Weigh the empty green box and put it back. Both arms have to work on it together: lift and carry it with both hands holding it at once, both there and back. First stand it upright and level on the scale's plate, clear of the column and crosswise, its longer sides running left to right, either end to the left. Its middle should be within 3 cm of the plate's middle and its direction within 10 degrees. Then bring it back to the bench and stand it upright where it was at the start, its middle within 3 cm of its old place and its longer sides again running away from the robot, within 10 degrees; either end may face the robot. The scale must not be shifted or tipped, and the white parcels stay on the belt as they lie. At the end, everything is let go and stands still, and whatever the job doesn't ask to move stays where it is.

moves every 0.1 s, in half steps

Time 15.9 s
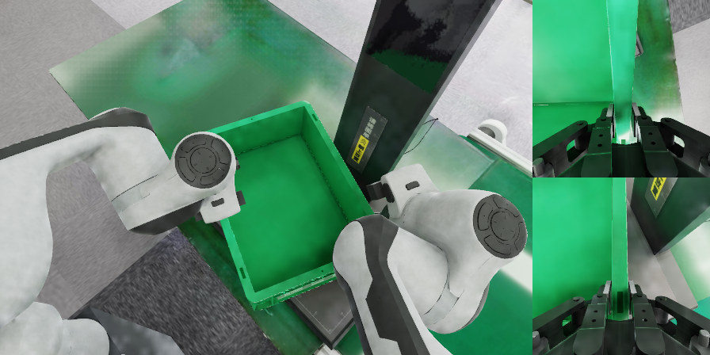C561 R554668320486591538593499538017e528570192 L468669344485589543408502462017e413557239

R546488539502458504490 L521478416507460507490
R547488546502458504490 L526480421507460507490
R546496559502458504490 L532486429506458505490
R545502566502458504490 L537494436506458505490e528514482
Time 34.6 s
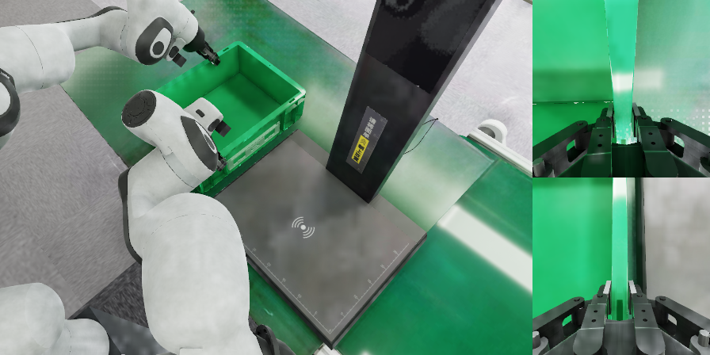C561 R470691370526592528570502428017e484597243 L460692457534589531431501572017e384611338

R522516512504502493490 L527472512510500495490
R522516512504502493490 L527472512510500495490
R522516512504502493490 L527472512510500495490
R522516512504502493490 L527472512510498495490
R522516512504502493490 L527472512510498495490
R522514512504502493490 L527472512508498494490
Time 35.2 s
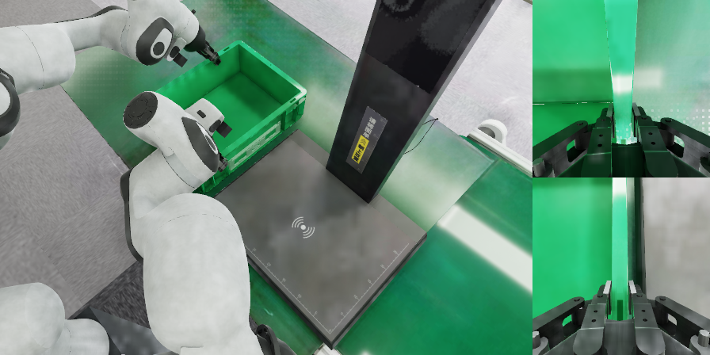C561 R471692370527592528569502428017e484597243 L461691458534589531431501572017e384611338

R517512511503502494490 L523474510507498495490
R512506508 L522474509507500495490
R510502507 L520472508506500497490
R510502507 L520472508506500497490
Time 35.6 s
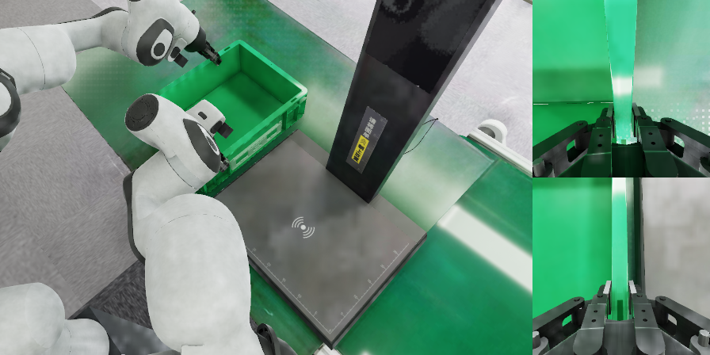C561 R472693370527592529570502428017e484598244 L461691458534588532430501572017e384612338

R509502505501502496540 L520472508506500497540
R509500505501502496540 L519470506506500497540
R509500505501502496540 L519470506506500497540
R497500503500500497529 L517476502504500498530
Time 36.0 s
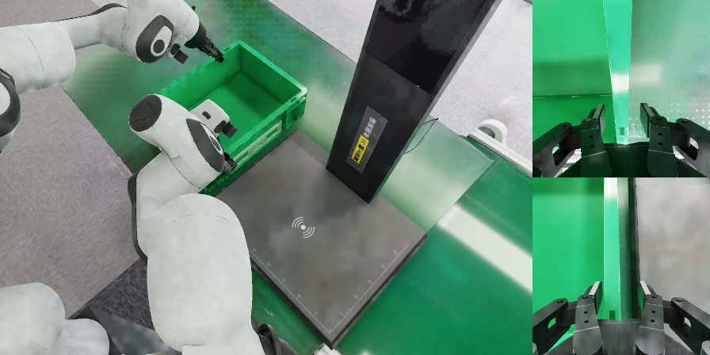C561 R475692371530591529569501427047e484598244 L462688459535587534430500572046e384611338

R483498501500498500517 L514488494501500499518
R474496498 L512492490501500499505
R469482493 L508482483
R464470489 L502468477
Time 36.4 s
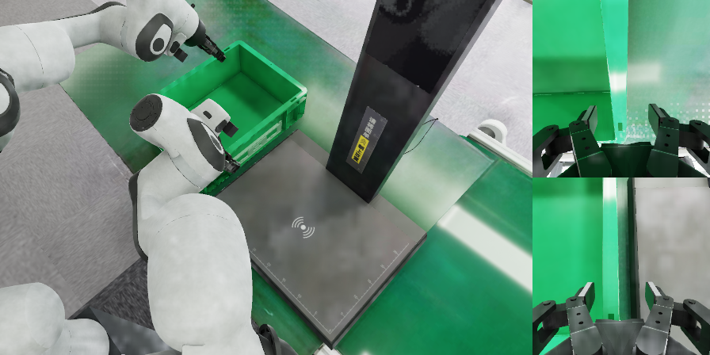C561 R475692371530591530569501427057e484597244 L462687460535587534430500572057e383611338

R458446481 L492448468
R453426471 L483432457
R450410460 L478422444
R447402451 L473420435
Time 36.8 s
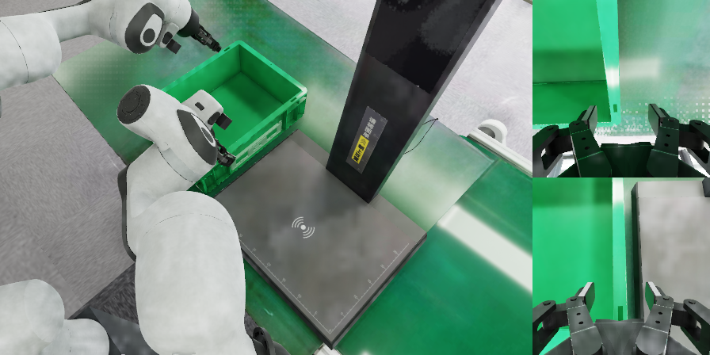C561 R473684372531590531569501427057e483594242 L459677460537585537430500572057e379606336

R447404443494498503500 L473422429496502504500
R446408437493498505500 L473426426493500505500
R454438441492500506500 L485454434492500503500
R461466448492498506500 L495480444490498502500
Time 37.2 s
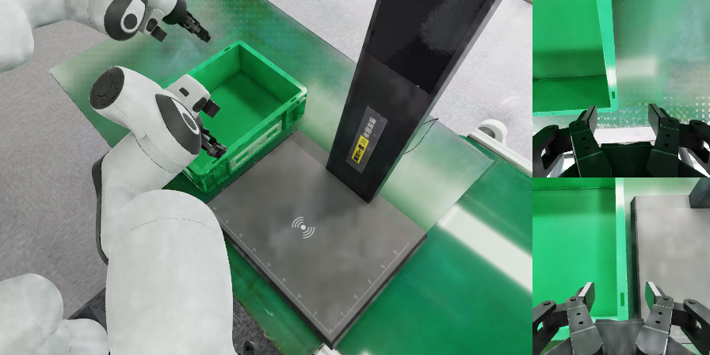C561 R469671369533589532569501427057e482588238 L454665456536586537431497572057e374598331

R467490456490498507500 L505502453492498500500
R470502462492498509500 L512512457492498500500
R470506464492498509500 L514514461491498498500
R470502467492498509500 L513510466493498499500e495484490
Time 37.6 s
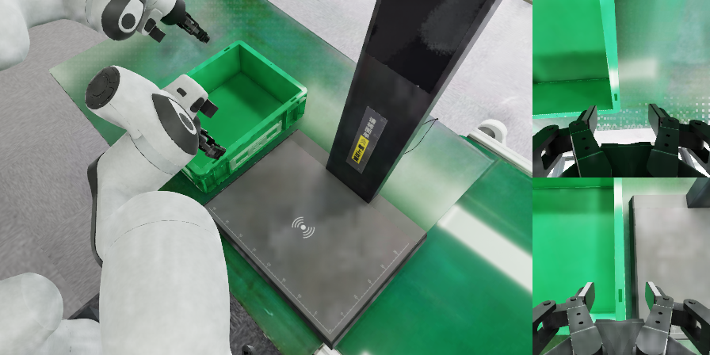C561 R469670368533589532569500427057e482586237 L454665454535586536431497573057e374597330

R472500469493498507500 L510508468493498499500
R472498469493498507500 L509506470493498499500
R472498469493498507500 L510506471493498499500
R472498469493498507500 L511508470494498497500
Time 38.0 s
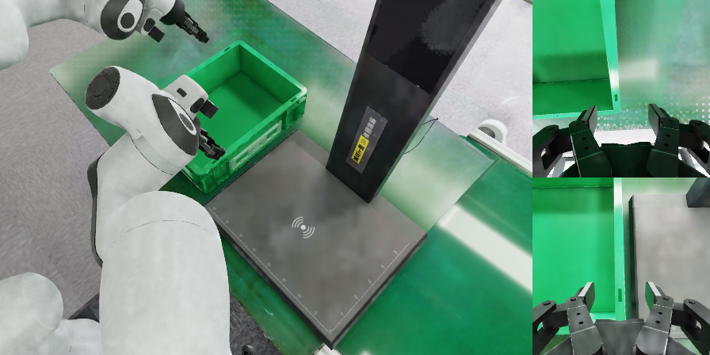C561 R469671368533589531569500427057e482586237 L453665454535586536431498573057e373597330

R472498469493498507500 L513508471494498497500
R472498469493498507500 L513510471494498497500
R475496471495498506500 L513510471494498497500
R482492478496498504500 L513510471494498497500
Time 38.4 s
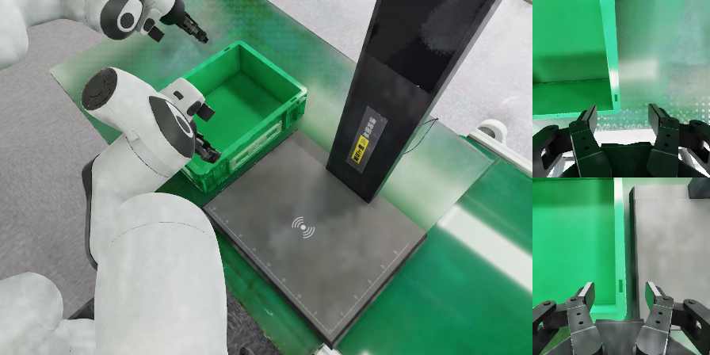C561 R466671365530590530569501427057e481585236 L453665454535586536431498573057e373597330

R494492486 L513508471494498497500
R500496492 L512506475494496497500
R501500496 L508502483
L504498487
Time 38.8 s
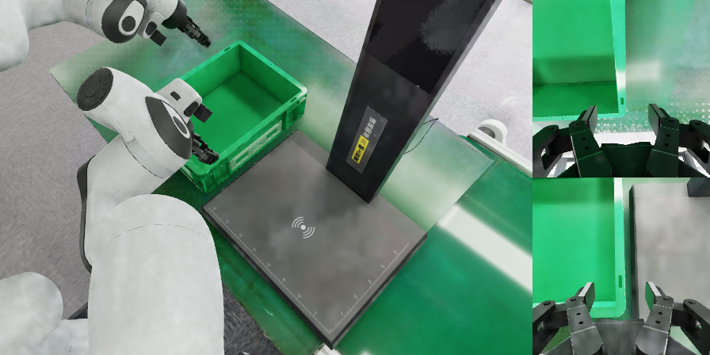C561 R465670364530591530569501427057e481584235 L455667451536587534431500573057e373597330

L501496490
L502496491
L502496491
L504496490
L504496490
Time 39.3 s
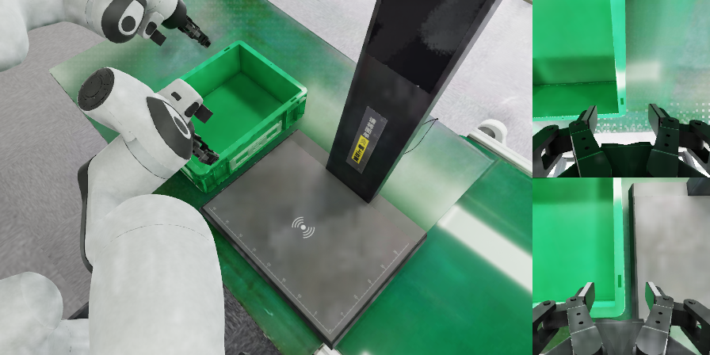C561 R465670364530591529568501427057e481584235 L454667451536587534431500573057e373597330

L504496490
L502496491
L502496491
L502496491
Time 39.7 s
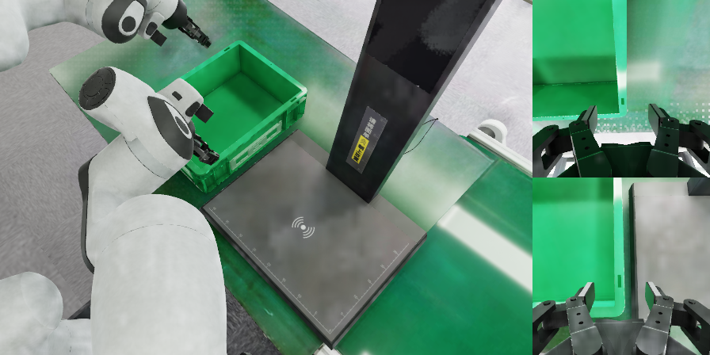C561 R465670364529591529569501428057e482584235 L455667451536587534431500572057e373596330

L501496493
L501496493
L501496493
L501496493
L501496493
L500496494
L498496496
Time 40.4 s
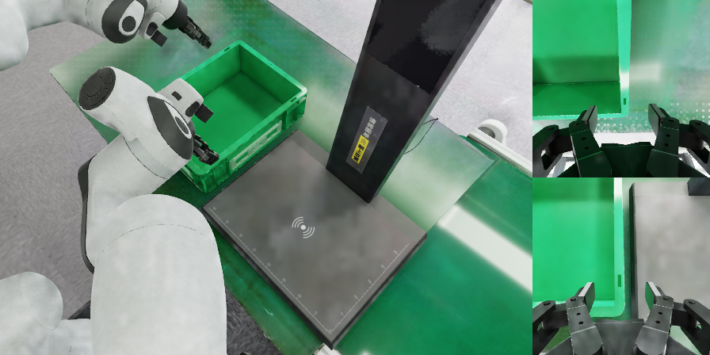C561 R465670364529591529569501428057e482584235 L455666450536587534430501572057e373596329

hold
hold
L497504503
L499504504
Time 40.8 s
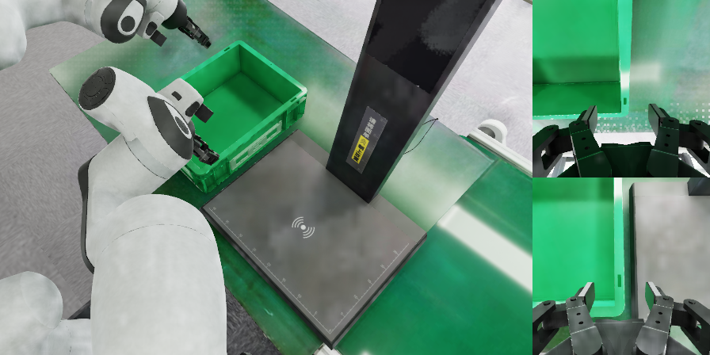C561 R465670364529591529569501428057e482584235 L455666450536587534430501572057e373595329

L499504504
L500502503
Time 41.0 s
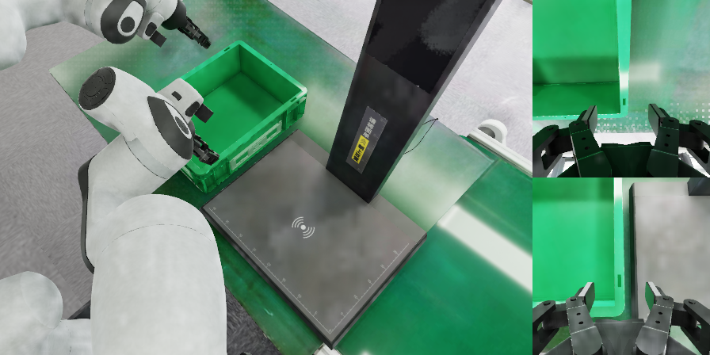C561 R465670364529591529569501428057e482584235 L455666450536587534430501571057e373595329

done
